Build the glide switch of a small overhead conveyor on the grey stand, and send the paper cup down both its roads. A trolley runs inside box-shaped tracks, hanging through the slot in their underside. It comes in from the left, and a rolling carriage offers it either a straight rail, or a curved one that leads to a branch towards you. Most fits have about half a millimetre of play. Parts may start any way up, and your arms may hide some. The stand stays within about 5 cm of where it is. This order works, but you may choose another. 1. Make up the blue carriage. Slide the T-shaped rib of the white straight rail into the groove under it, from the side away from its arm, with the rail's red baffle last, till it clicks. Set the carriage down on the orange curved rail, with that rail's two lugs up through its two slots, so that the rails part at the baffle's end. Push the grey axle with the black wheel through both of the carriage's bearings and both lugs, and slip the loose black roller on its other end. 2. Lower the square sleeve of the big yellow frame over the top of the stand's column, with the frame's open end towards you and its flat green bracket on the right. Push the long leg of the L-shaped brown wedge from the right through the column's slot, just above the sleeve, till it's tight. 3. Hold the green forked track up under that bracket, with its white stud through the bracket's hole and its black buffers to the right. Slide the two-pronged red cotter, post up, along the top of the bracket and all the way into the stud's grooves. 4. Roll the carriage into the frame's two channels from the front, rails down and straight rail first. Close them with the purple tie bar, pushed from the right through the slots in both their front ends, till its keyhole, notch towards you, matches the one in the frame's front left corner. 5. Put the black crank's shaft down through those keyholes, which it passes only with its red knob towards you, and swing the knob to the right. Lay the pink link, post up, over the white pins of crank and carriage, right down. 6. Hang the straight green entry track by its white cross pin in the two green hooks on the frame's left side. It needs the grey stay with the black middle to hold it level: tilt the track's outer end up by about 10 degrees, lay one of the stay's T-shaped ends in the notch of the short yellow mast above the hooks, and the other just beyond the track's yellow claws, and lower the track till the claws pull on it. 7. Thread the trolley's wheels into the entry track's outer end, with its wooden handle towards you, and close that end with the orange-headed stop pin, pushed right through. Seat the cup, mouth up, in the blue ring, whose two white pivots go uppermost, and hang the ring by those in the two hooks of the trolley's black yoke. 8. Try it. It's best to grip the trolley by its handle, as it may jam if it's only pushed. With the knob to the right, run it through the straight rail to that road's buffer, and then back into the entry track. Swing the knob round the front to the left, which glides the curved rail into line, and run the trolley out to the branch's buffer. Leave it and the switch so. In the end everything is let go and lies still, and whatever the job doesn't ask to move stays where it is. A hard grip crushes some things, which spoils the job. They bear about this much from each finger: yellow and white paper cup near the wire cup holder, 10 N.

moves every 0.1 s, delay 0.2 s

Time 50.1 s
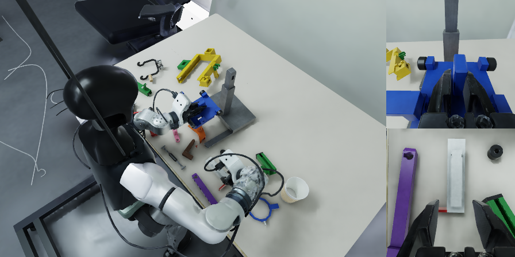C559 R530697322470588538577499564040e513641274 L513668376583511555555500417012e438686366

R496511504
R497510503
R497510503
R496510503
R497509501
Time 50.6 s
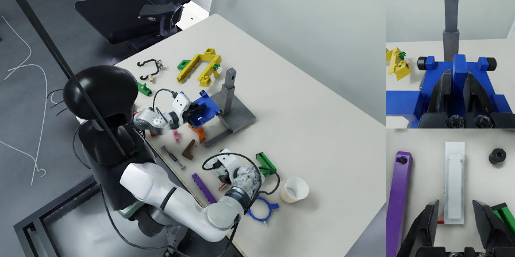C559 R528701325470587539577498564040e514643275 L513668376583511555555500417012e438686366

R497508501
R497507502
R498506501
R498504500
R499502499500501501460
